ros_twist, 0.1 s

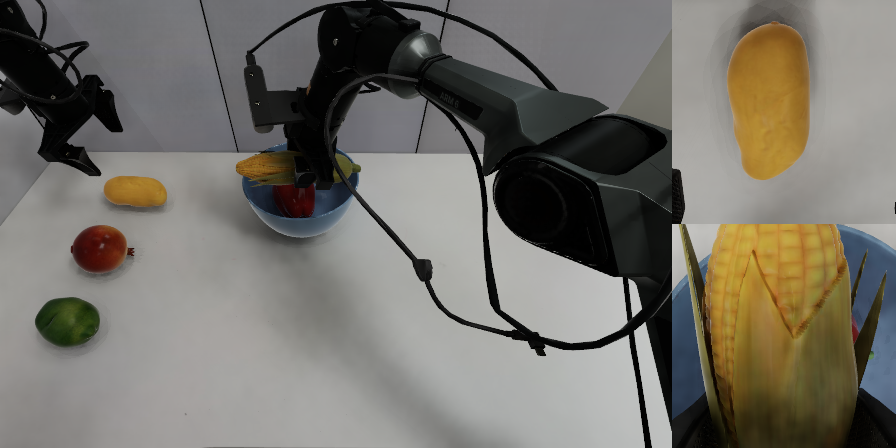R 439 38 153, 17 35 -92, 94 23 26, 49. L 500 372 139, 18 -7 -98, 98 -6 18, 90. Camera 10 -22 521, 65 0 -76, 1 -100 0

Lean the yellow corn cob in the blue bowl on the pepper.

right_twist: {linear: {x: -0.002, y: -0.001, z: -0.004}, angular: {x: 0.00, y: 0.00, z: 0.00}}
right_gripper: {position: 0.029}
left_twist: {linear: {x: 0.000, y: 0.000, z: 0.000}, angular: {x: 0.00, y: 0.00, z: 0.00}}
left_gripper: {position: 0.090}
